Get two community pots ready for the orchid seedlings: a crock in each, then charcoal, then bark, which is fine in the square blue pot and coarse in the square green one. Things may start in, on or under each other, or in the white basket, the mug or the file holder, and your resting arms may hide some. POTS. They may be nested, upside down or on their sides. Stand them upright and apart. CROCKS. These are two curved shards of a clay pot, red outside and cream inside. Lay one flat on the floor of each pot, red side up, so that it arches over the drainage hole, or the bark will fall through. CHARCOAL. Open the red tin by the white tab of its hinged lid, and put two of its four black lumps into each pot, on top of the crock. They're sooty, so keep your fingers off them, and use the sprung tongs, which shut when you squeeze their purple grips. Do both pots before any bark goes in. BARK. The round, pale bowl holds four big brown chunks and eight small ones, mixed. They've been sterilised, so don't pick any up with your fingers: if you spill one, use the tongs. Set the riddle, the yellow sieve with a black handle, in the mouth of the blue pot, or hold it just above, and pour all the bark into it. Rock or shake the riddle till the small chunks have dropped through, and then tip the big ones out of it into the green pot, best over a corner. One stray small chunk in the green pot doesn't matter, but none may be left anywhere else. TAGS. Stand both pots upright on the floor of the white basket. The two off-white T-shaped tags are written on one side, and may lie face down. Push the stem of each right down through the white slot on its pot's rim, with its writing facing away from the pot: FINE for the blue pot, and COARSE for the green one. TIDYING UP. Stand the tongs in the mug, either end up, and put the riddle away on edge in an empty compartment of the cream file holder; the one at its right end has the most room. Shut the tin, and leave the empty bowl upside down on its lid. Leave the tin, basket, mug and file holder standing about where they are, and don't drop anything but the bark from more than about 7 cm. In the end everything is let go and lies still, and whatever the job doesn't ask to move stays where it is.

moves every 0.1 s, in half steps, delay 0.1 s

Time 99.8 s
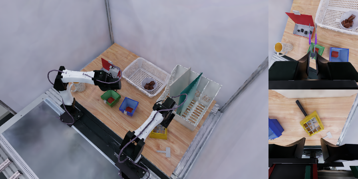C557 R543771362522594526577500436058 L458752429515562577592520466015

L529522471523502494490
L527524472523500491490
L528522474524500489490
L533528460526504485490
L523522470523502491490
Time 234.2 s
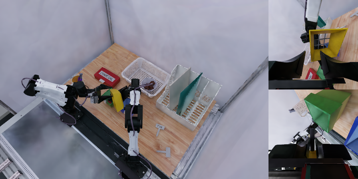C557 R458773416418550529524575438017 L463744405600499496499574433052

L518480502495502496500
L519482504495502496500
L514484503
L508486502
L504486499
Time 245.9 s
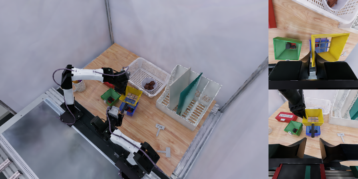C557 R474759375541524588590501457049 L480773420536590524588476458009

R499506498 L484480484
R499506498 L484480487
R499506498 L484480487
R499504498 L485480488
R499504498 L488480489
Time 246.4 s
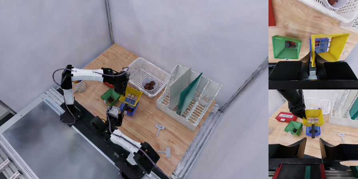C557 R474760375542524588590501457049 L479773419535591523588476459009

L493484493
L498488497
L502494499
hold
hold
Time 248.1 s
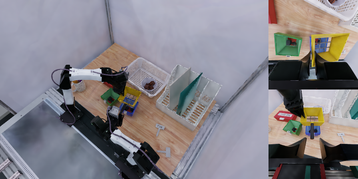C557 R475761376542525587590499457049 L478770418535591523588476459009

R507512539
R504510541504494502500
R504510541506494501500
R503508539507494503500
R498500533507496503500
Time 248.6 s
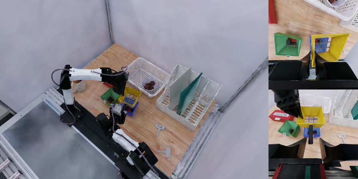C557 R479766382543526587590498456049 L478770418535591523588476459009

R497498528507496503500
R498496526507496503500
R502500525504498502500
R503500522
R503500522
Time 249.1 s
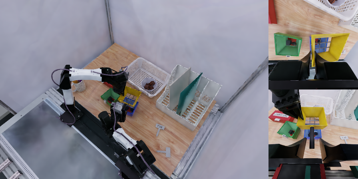C557 R479768386542526587590498457049 L478770418535591523588476459009

R502498521505498504500
R503498522507498503500
R502498518506498501500
R501498512
R498494508
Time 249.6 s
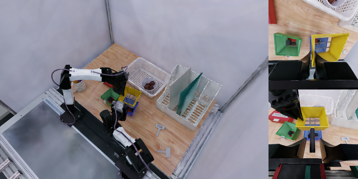C557 R480769388542526587590499457049 L478770418535591523588476459009

R500492507
R500492507
R500492507
R501494504
R499496503
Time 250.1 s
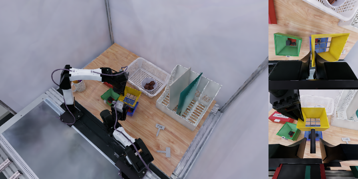C557 R480769389541525588591499458049 L478770418535591523588476459009

hold
hold
hold
hold
hold
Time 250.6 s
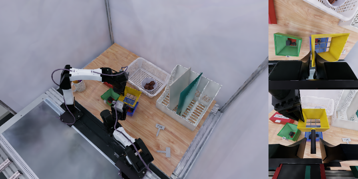C557 R480768389541524588591500458049 L478770418535591523588476459009

R502500499500500500460
R502500499500500500460
R502500499500500500463
R498500501499498503484
R498500501499498503484
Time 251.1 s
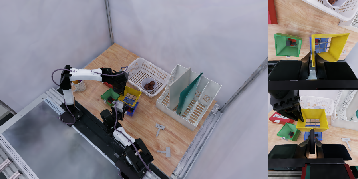C557 R480768389541524588590500457017 L478771418535591524588477459009

R498500501499498503484
L501500497498500501522
L501500497497500499522
L501500497497500499520
R502494499 L493508497
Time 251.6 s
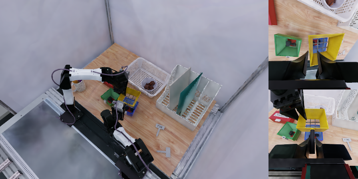C557 R480769389540525588591500459017 L479769418536590524588475459029

R502492499 L491510497
R503492501 L491510497
R503492501 L492510498
R503492501 L484488498
R503492501 L479466497
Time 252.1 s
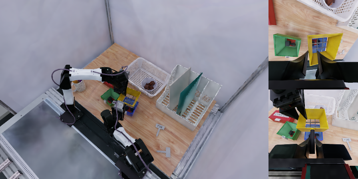C557 R480769389539526588591499459017 L479769418537590523588475459030

R501494502 L470438499501502504500
R501494502 L466410499
R501494502 L468420500503502501500
R500496500 L475428524510514493500
R500496500 L482438548515524487500
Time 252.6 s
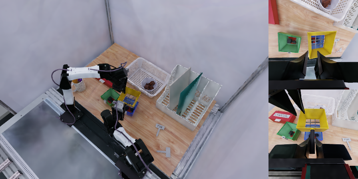C557 R480769389540525588591500459017 L478760417538590523587474459030

R500496500 L485448546515522487500
R501496502 L503456565518524480500
R499496503 L522468572519530478500
R498496501 L531480574519530478500
R498496501 L533494581521532478500
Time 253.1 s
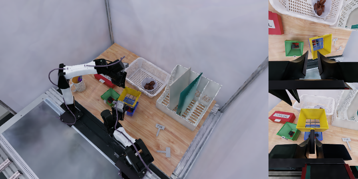C557 R480769389540525588591500458017 L479754426548585523579470447030

R498496501 L541504581521532478500
L548510581520534477500
L539506561516528482500
R498496501 L544516562518528483500
L547526562518528483500
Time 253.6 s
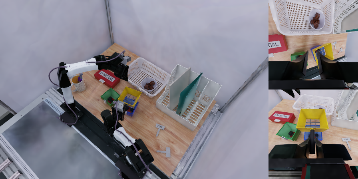C557 R481769389541525588591500458017 L485754441560576523568466435030

L553532575519530482500
L540528562514524485500
L542528566516524484505
L547524562516526482505
L556528571519528478500
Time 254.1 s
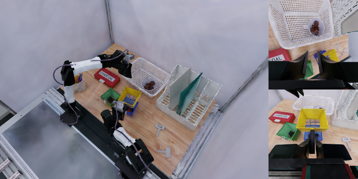C557 R481769389541525588591500458017 L492759452569570519556465425032

L542526558516522484500
L545524559516524482500
L552518559520526479500
L563518568521528474500
L550510560519522478500
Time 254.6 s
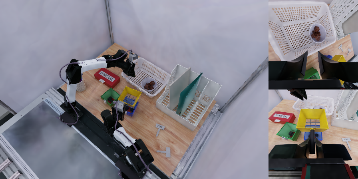C557 R481769389541525588591500458017 L499768461576564514544466417034

L554508555520522477500
L557500548523524473500
L566500547523526470500
L558506546521522474500
L546506536518516480500
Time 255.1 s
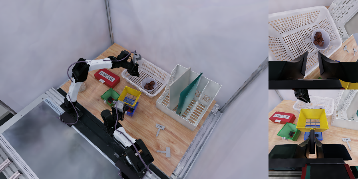C557 R480768389541525588591500458017 L508777469582556508531467411034

L538498525515512483500
L537486519515510483500
L533484514514508485500
L531486513513506487500
L526490514512506489500
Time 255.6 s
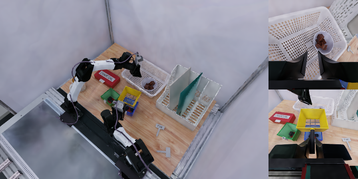C557 R480768389541525588591500458017 L512781471585553506526468409034

L527494511510506490500
L527494508510506490500
L526492506509506492500
L522486504509506492500
L521482503509506492500
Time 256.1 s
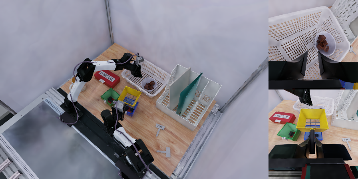C557 R480768389541525588591500458017 L514784472585552507526469409034

L518478502509506492500
L518478502509506492500
L518478502509506492500
L517480503509506492500
L516482502507506493500
L510490500505504494500
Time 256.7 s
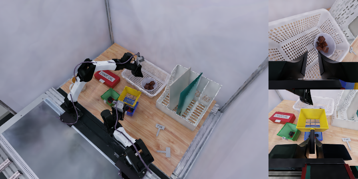C557 R480768389541525588591500458017 L516782473586550506524470408034

L506498501
hold
L497506499
L496508498
L496506498
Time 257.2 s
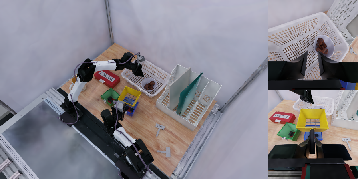C557 R480768389541525588591500458017 L517781473588547506522472406034

L496506498
L496506498
L496508498
L496506498
L496506498
L505516497
L513528494
L520536491
L526542492
L528536495
L530526501
L524506510502494496500
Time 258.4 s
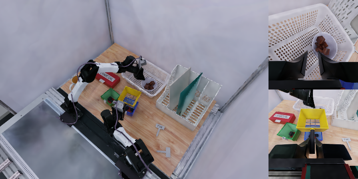C557 R480768389541525588591500458017 L520790469587550503520471406034

L526494516504492495500
L527488518504492495500
L526494516504492495500
L522496514502492496500
L521496513502492496500
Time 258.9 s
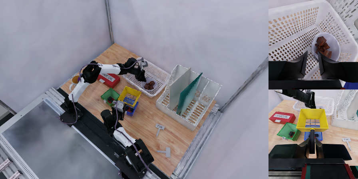C557 R480768389541525588591500458017 L523793469587549503520471406034

L520496515502492496500
L522500514503494498500
L519500514502494499500
L515498514502494499500
L510496515502492499500
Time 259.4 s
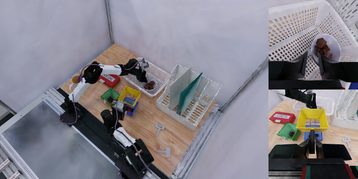C557 R480768389541525588591500458017 L525795468587548503519471406034

L507492514502492499500
L507492514502492499500
L507492514502494499500
L507492514502494499500
L506492513502494499500
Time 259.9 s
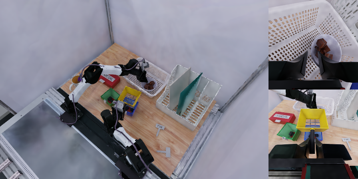C557 R480768389541525588591500458017 L526795469587548504520471406034

L504492509
L502492506
L501492502
L500496500
hold
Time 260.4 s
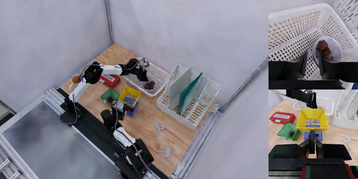C557 R480768389541525588591500458017 L527794470588548507522472407034

hold
L499500498500500500466
L499500498500500500466
L499500498500500500479
L496506501501500502494
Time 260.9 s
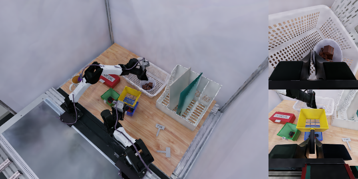C557 R480768389541525588591500458017 L527793470588547506522471407007

L496506501502502503494
L496506501502502503494
L495490503
L495476503
L496458505
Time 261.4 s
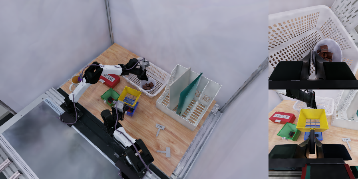C557 R480768389541525588591500458017 L527793470588547506522470407007

L497442507
L500426510
L503408512
L508410512503500491494
L510420510502500489495
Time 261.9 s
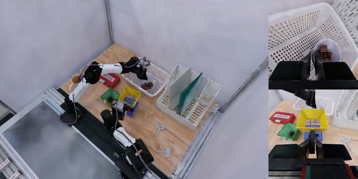C557 R480768389541525588591500458017 L526791470585553505523472407007

L507434507501500487495
L508436509503500486495
L511432509504500485495
L511432509504500485495
L513432508504500485495
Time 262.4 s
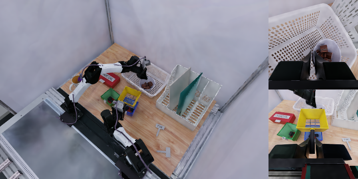C557 R480768389541525588591500458017 L526790470584554505524472407007

L512436507503500486495
L508446504502500489495
L506456501500500490495
L503472501500500493495
L502490499
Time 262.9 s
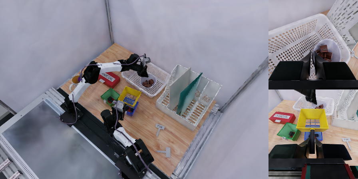C557 R480768389541525588591500458017 L527783471587550506523472407007

L500504500
L500512500
L498514501
L498514501
L499516498
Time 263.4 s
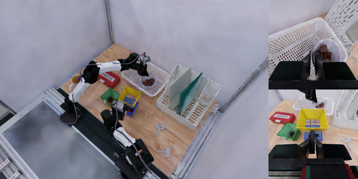C557 R480768389541525588591500458017 L528780471588547506522472407006

L499516498
L498516497
L498516497
L498518497
R502504496502496499490 L498496497
R504506492501492497490 L498474497
R505510487501486497490 L496448498
R508520480498482497490 L498422497
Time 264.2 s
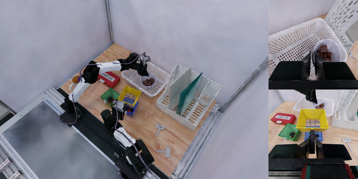C557 R480767389540523589591502459017 L528780471588548506522472407006

R508526480495478496490 L498402494503508501495
R508528483494478495490 L495400489504514499495
R504530485494478495490 L489418476508522502495
R502530484494476495490 L482442466511530505495
R499532484494476495490 L478464457513534508495
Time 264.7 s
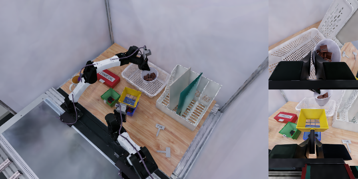C557 R483768386533522592594502466017 L529762470590543503516474405006

R500530483494476495490 L477470452514538507495
R499528484494474495490 L478470447515540504495
R499530484494474495490 L480472441517540503495
R499530484494474495490 L481472436516540502495
R496534483494474495490 L479466434517540500495
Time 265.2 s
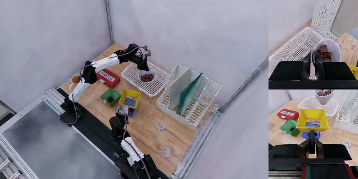C557 R485769383524522595597502475017 L526757464589545489498481402006

R494532487494478495490 L479456427518542498495
R492532491494482495490 L481446419520544494495
R489530495493486493490 L481442411520546494495
R489528495492488496490 L479442408520546494495
R492526496494490495490 L478442406520546494495
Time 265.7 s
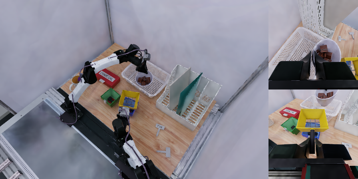C557 R485770382518521596598501481017 L525755456585547476477490403006

R492526496495492496490 L473448407518546495495
R495522496495494496490 L471452408517542496495
R497512499 L470454414513538498495
R497498502 L472460423511534498495
R499496503 L475464438507526500495
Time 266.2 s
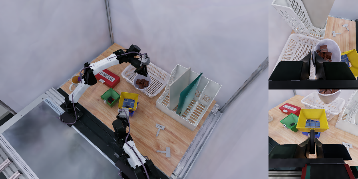C557 R484773381515524596599499485017 L523749444580547463457501410006

L476476446506522501495
L476482451502518503495
L479488454502518503495
L479484451502518503495
L482478452503518501495
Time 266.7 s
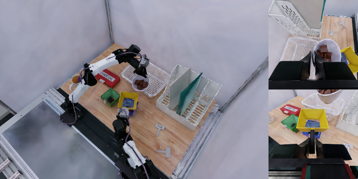C557 R484772381515523596599500485017 L521746439577548458450505413006

L482478452501518502495
L483492454501516504495
L485504460497514507495
L489524466495512511495
L488528472496510512495
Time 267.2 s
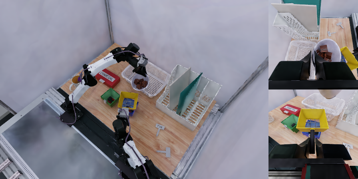C557 R484772381515523596599500485017 L520739436578546457447511416006

L490528475495510511495
L492524474495508511495
L493524476497508509495
L494524477496508508495
L496524483496506508495
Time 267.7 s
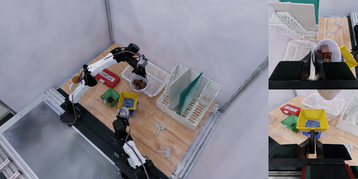C557 R484772381515523596599500485017 L519740434576547455445509417006

L498522494497504507495
L500522500497500507495
L499516503
hold
L498492501
